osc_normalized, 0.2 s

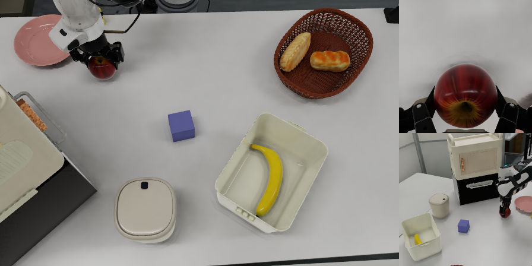R 479 -195 37, -3 -1 -100, 1 -100 1, 77. Camera 1068 88 858, -42 1 -91, -2 100 2

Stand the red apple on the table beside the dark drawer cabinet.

[0.002, 0.001, -0.012, -0.007, 0.005, 0.003, 0.18]
